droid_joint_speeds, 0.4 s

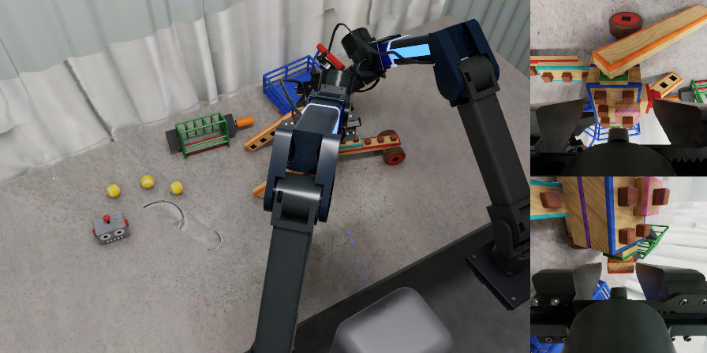R joints -4 143 102 -25 -48 29, 534 -165 124, 31 73 -61, 24 56 79, 46. L joints -44 134 105 -30 -13 -19, 428 -113 159, 48 -19 -86, 36 93 0, 77. Camera -169 354 1037, 51 -29 -81, -51 -86 -1

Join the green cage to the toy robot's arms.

[-0.01, -0.01, -0.01, -0.01, 0.00, -0.01, 0.46, 0.05, -0.11, 0.18, -0.12, 0.00, 0.04, 0.50]
